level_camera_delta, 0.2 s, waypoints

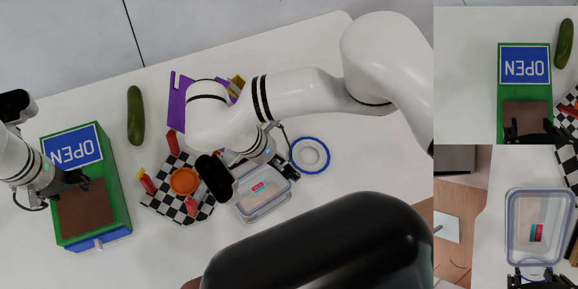R 148 665 251, 50 86 8, -52 23 82, 45. L -275 603 181, -4 99 10, 94 0 34, 51. Camera 767, 0 91 41, 100 0 0

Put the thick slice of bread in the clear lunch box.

R509505497500500500455 L500500500500500500501
